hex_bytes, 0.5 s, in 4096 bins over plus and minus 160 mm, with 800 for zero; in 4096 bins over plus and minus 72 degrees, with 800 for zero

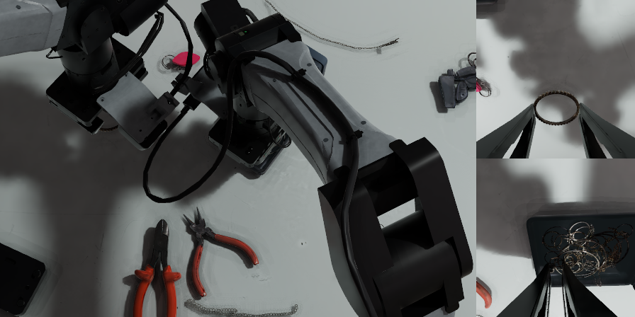R 24 858 336, 1 100 -1, 60 0 80, 17. L -162 821 372, -1 100 -2, -60 -2 -80, 54. Camera 882, 0 94 35, 100 0 0

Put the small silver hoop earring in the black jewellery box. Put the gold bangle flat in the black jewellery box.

72189B5967F88F0806D288127E77FA7FD7FF7FA8D7
